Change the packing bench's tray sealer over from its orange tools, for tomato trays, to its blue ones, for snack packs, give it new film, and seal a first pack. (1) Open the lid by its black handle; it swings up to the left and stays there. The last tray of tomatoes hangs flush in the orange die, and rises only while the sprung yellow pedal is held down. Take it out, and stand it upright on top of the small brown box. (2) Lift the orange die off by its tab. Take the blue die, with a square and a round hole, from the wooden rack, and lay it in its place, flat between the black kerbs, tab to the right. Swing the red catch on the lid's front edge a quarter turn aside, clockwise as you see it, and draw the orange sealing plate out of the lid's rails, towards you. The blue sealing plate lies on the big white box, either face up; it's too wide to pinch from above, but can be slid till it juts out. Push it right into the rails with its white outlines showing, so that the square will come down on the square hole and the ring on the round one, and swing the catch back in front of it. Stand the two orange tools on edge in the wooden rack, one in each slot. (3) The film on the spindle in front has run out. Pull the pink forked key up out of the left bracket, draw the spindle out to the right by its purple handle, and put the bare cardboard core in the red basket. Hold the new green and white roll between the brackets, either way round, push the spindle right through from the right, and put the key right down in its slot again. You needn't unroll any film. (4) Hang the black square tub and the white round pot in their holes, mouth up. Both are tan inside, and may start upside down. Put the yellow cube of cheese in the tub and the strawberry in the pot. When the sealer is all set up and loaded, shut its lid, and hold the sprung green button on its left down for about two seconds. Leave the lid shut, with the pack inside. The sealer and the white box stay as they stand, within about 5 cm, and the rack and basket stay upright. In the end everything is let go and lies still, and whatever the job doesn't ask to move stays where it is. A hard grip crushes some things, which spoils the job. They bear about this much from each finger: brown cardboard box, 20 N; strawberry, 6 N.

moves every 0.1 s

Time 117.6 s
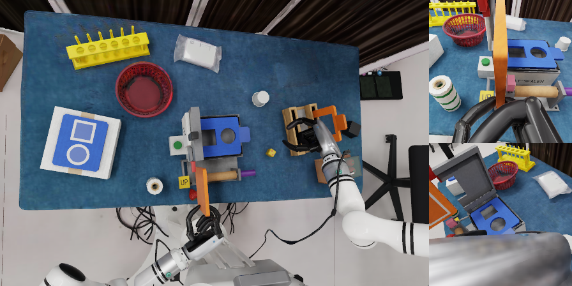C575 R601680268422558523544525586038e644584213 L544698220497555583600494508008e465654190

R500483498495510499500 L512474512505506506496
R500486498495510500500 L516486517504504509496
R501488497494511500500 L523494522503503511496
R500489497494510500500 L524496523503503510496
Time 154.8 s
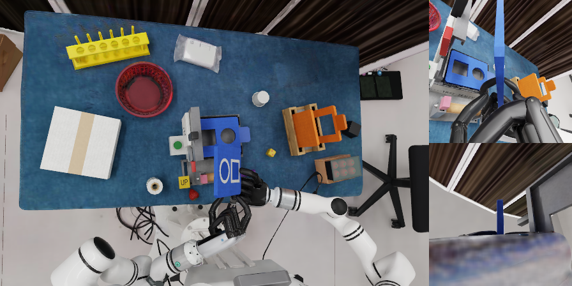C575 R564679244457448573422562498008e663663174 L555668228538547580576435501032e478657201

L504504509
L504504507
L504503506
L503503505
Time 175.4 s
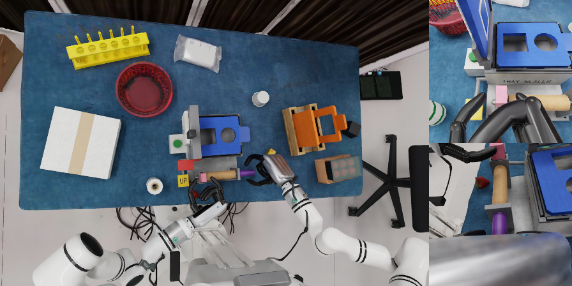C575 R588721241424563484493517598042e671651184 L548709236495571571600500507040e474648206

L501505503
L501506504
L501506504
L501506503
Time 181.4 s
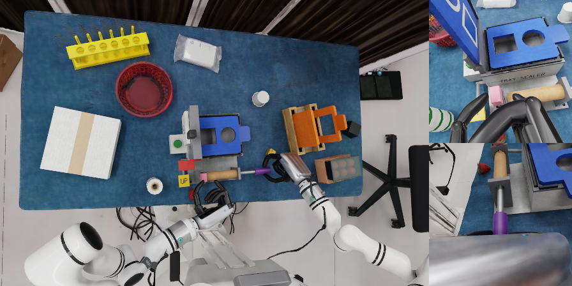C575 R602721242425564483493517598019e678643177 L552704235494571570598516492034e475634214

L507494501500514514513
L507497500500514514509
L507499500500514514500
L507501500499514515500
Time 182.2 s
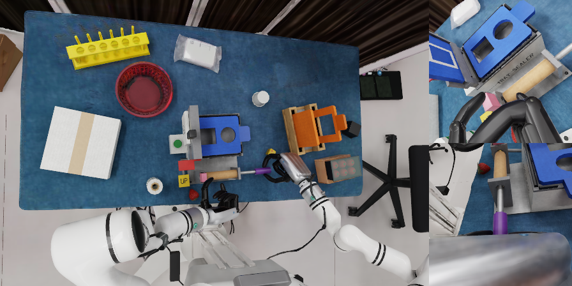C575 R602721242425564483493517598019e678643177 L557705234494572570575549456042e494604224

L506503501501515514500
L507505500500515514500
L507505501500515514500
L508506500501516514500
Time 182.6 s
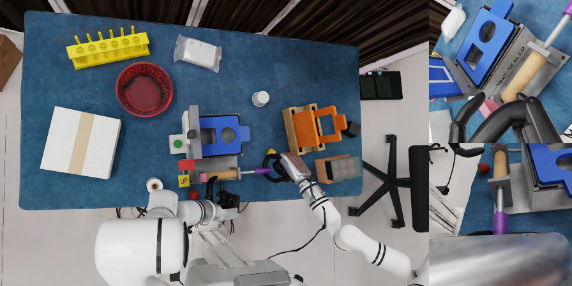C575 R602721242425564483493517598019e678643177 L560708234492572569555561443042e509594223

L509508499501517514500
L509510498500517514500
L509511498500517514500
L510513497500516513500
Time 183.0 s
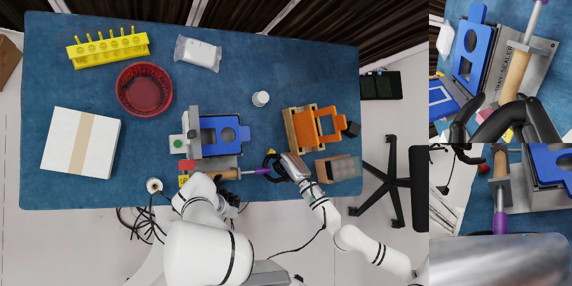C575 R602721242425564483493517598019e678643177 L563712235492571570530569434042e528592219

L510515497500516513500
L507517499499513511500
L505516501499511508500
L502513502499507506500
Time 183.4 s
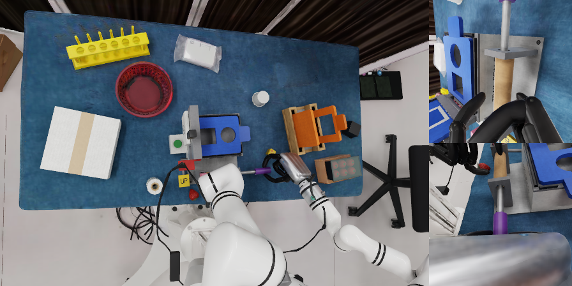C575 R602721242425564483493517598019e678643177 L565718236493571570510571430042e541597215

L501510502500504503500
L500508503
L499507504
L498506504
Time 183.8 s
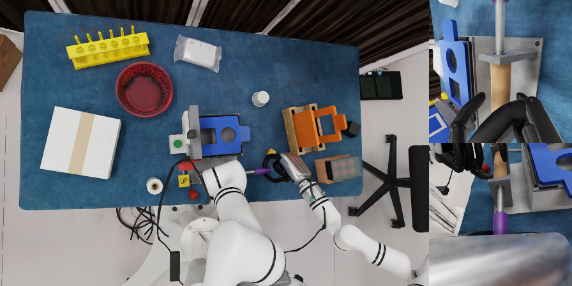C575 R602721242425564483493517598019e678643177 L566720238494570571507571430042e543601215

L498506502
L498506502
L499505502
L499503501499501501461
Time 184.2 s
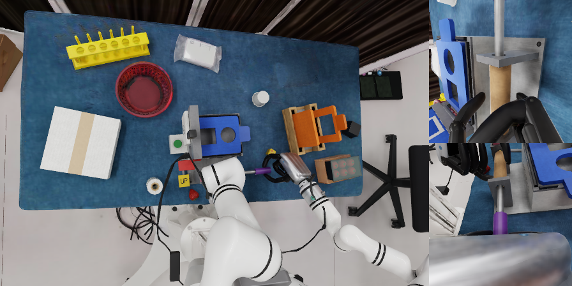C575 R602721242425564483493517598019e678643177 L566722239494570571507571430042e542603216

L499502499499501501461
L499501499500501500485
L499501497500500500485
L499501498499500501485
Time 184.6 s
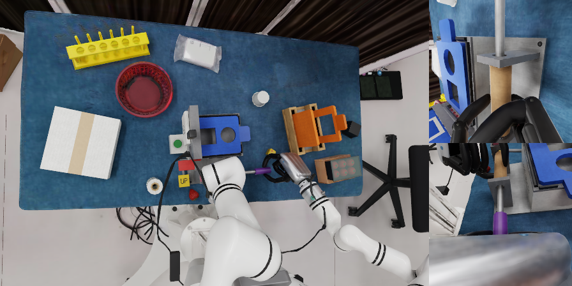C575 R602721242425564483493517598019e678643177 L566722239494570571507571430025e543603216

L499501498
L499501498
L499501498
L499501498
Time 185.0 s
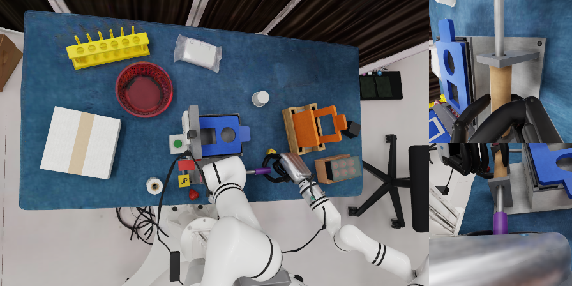C575 R602721242425564483493517598019e678643176 L566722239494570571506571430025e543603216

L499501498
L499501498
L499501498
L499501498
L499501498
L499501498
L499501498
L499501498
L499501498
R510500501 L499501498
R520500502 L499501498
R529501504 L499501498
R532502505
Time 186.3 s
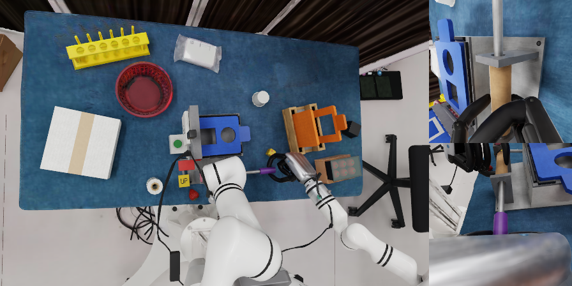C575 R608720242423562482491517598019e680640173 L565722239494570571506571430025e543603216

R524502504
R522502504
R521501503
R521502503
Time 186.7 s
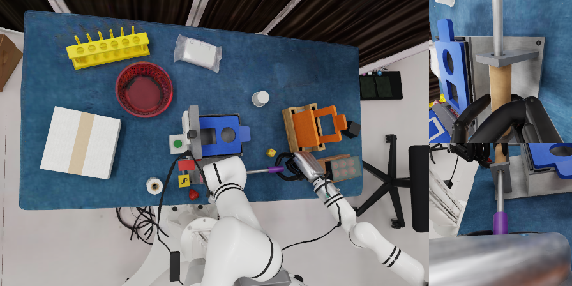C575 R614721243424563483492517598020e681638169 L565722239494571571506571430025e543603216

R513501502
R511501502
R512501503
R513501503
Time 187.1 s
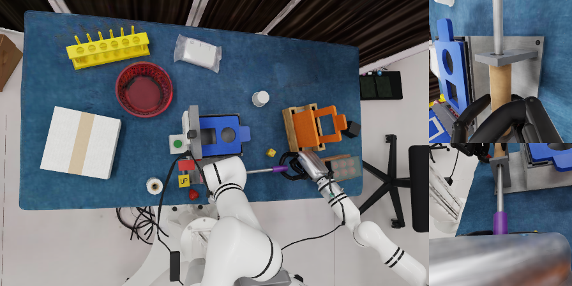C575 R619721243424563483492517598020e682638167 L565722239494571570505571430025e543603216

R511500502500500500490
R510499502
R510500502
R511501502
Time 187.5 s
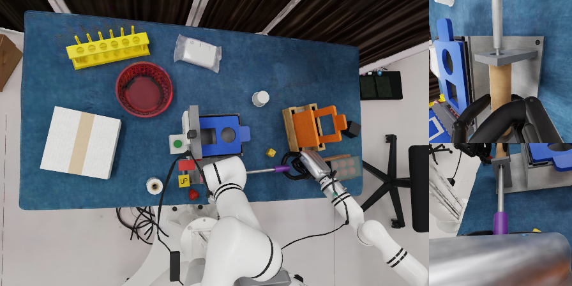C575 R620721243423561482491518598020e682638165 L565722239494571570505571430025e543603216

R510502502
R510502503
R510502504
R510502504
R510502503
R510502504
R510502504
R510502504
R510502504
R510502504501501497490
R510502504501501497490
R510502504501501497490
R510502503
R513502504501502497490
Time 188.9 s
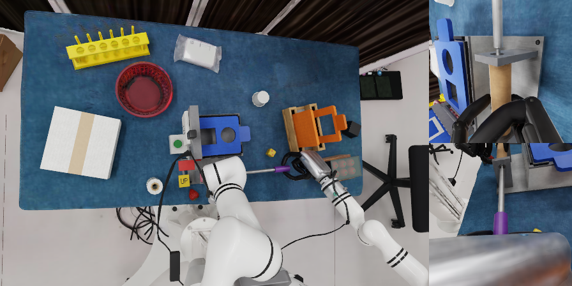C575 R620721243423561481491518598019e682638165 L565722239494571570505571430025e543603216

R516503505501502496490
R514503504501502496490
hold
R500500500500500500490 L500500500
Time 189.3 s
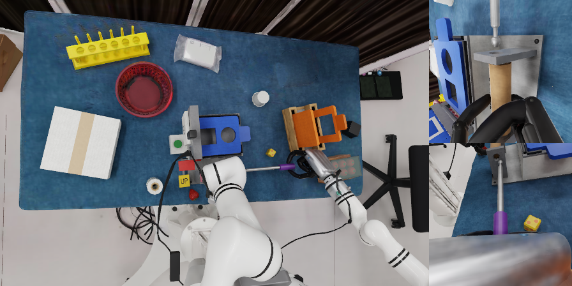C575 R625722245426565484494517598020e682637165 L565722238493571570505570429025e543603216

R500500500
L501499502
R497499499 L502498505
R497499499 L502498505
R497500498 L503482505
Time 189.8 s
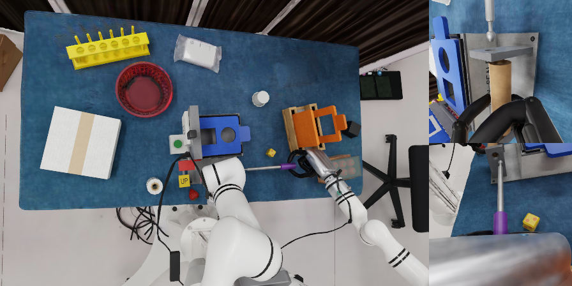C575 R626722245426565485495517598020e682637165 L565723237493571570505570429025e543603216

R497500498 L504466505
R498500499 L507462509500496498490
R498499500 L510466513499492497490
L512475517498487496490
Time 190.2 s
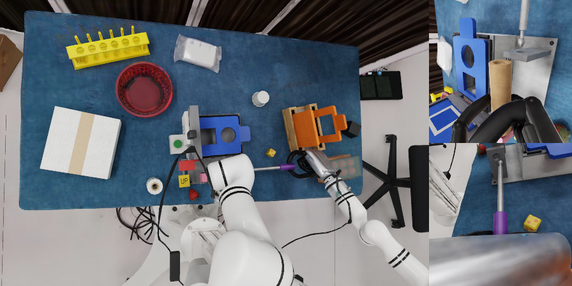C575 R625722245426565485494517598020e682637165 L566711239490573568510569428025e543594213

L515481521497483494490
L514484522496481493490
L513485522496481493490
L513485522496481494490
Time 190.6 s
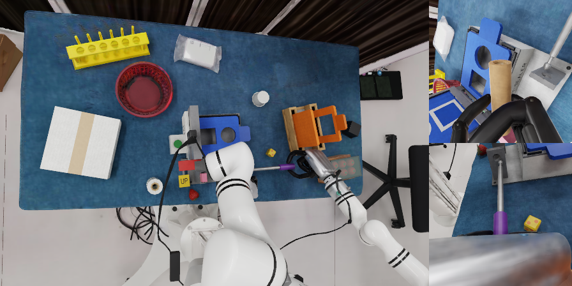C575 R625722245425565484494517598020e682637165 L571705246479578559534562429025e539593215

L513485522496482494490
L512485523497482493490
L510486524497481493490
L507486526497481493490
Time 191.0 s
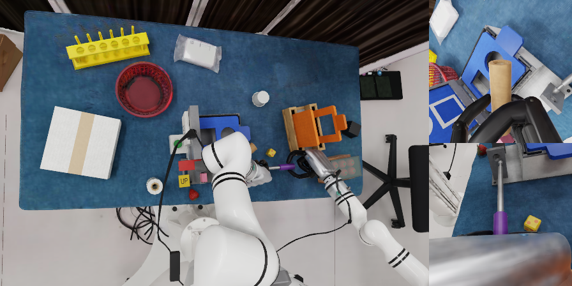C575 R625722245425565484494517598020e682637165 L575700255470584545559553439025e536594217

L505486527497481493490
L502488527497481494490
L500488528497481494490
L496489529497481493490
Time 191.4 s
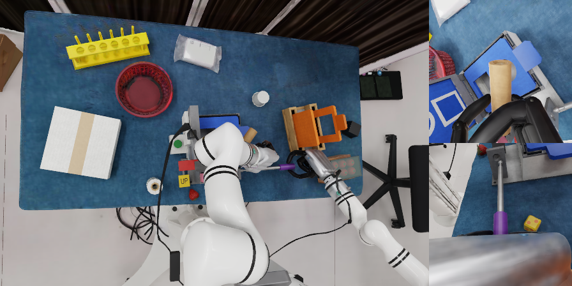C575 R625722245426565484494517598019e682637165 L575696264467589531577544454025e532594219

L493489531497481493490
L490490532497480493490
L489490533497481493490
L485491534497481494490
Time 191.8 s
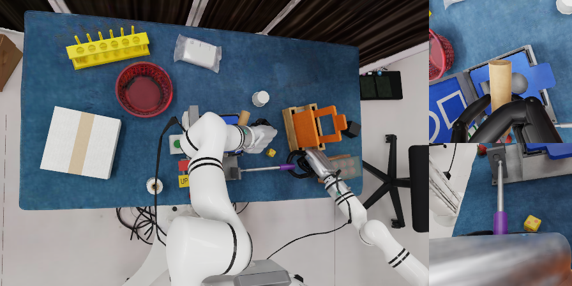C575 R625722245426565484494517598019e682637165 L571693275469594516590534475025e527596222

L482492535498481494490
L479493535498480494490
L478493535497480494490
L487494523499489496490
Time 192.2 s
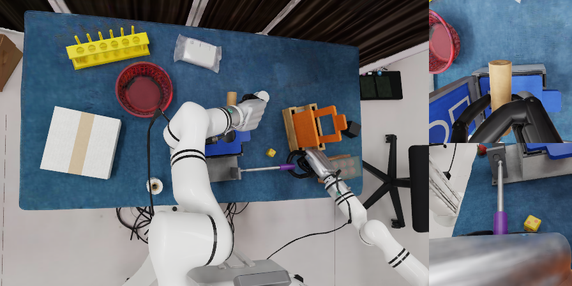C575 R625722245426565484494517598019e682637165 L564691287474596504596527497025e522599224

L485497522500489496490
L481498525498485495490
L483497522499488496490
L482498521499488496490
